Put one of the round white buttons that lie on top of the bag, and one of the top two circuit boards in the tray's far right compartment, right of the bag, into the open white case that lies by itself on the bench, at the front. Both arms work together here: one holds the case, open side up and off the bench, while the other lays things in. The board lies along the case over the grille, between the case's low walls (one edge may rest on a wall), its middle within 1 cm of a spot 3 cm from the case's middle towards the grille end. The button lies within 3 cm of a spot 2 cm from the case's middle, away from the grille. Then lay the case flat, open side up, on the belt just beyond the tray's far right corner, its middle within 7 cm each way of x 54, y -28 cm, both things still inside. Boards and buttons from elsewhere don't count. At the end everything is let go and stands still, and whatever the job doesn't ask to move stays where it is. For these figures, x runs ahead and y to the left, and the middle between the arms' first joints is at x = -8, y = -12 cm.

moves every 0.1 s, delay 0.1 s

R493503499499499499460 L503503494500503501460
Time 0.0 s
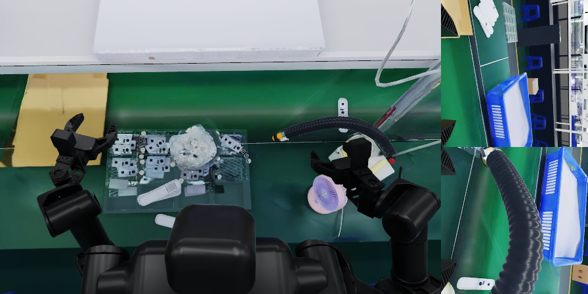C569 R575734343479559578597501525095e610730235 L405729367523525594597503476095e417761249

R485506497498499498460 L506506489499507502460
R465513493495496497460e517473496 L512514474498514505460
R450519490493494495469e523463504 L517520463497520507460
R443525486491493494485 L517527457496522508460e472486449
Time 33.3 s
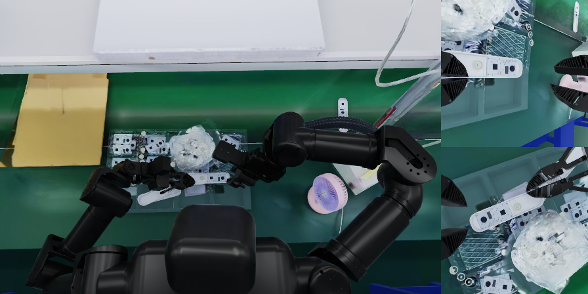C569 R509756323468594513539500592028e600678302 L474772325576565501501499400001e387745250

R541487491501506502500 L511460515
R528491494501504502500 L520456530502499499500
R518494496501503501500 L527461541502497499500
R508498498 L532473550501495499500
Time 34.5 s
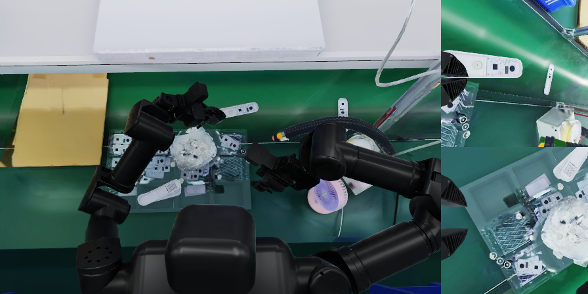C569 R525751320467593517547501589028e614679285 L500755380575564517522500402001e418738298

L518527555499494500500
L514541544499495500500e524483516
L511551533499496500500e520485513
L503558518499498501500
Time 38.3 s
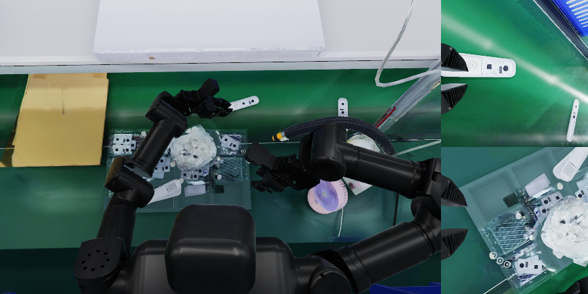C569 R525751320467593517547501588028e614677285 L506788403573565523531500405016e434729308

L496479496e480498500
L498492496e488497501
L497498499
hold
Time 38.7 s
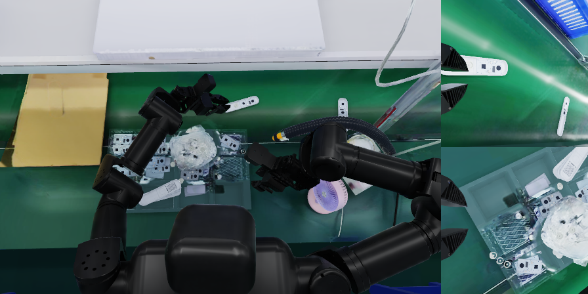C569 R525751320467593517547501588028e614677285 L504780402574564524530500405016e427730307

hold
hold
hold
hold
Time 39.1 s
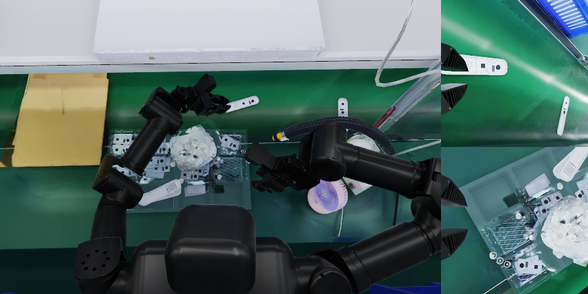C569 R525751320467593517547501588028e614677285 L504780402573564523530500405016e427730307

hold
hold
hold
hold
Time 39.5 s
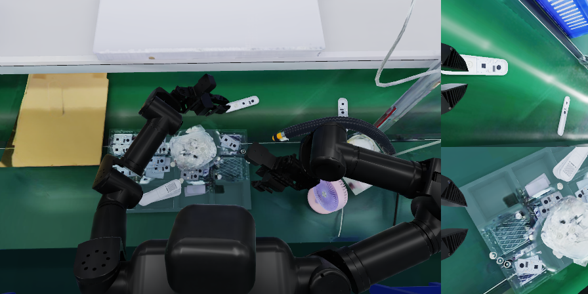C569 R525751320467593517547501588028e614677285 L504780402573564523530500405016e427730307

hold
hold
hold
hold
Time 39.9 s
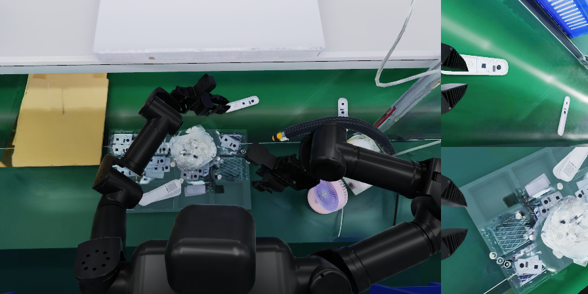C569 R525751320467593517547501588028e614677285 L504780402573564523530500405016e427730307

done
